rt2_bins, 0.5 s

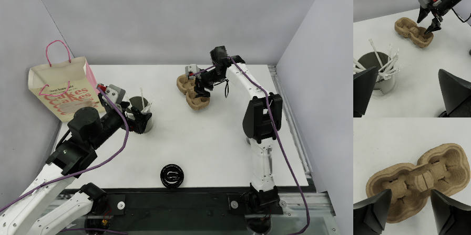R 494 -94 117, 16 68 -72, 97 3 24, 63. L 262 138 291, 83 -53 -16, -52 -84 15, 95. Camera -112 10 854, 52 -1 -86, 0 -100 1

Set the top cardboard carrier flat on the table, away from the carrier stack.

0 137 124 129 128 128 128 85 128 128 128 128 128 128 1
